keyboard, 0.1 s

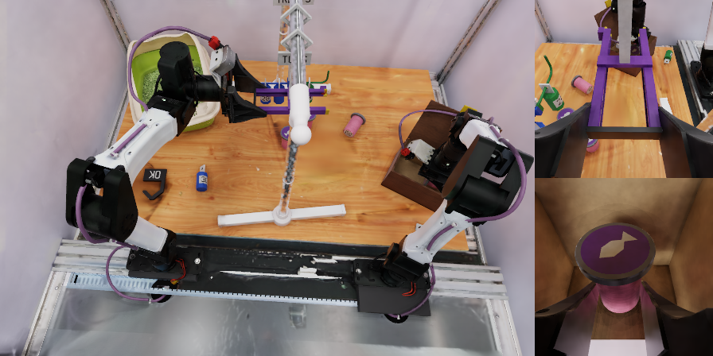R 535 864 426, 7 100 -4, 52 0 86, 39. L -5 588 503, 100 0 -1, -1 -1 -100, 64. Camera 921, 1 89 46, 100 -1 0

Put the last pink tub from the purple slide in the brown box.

R> x12 L> x16
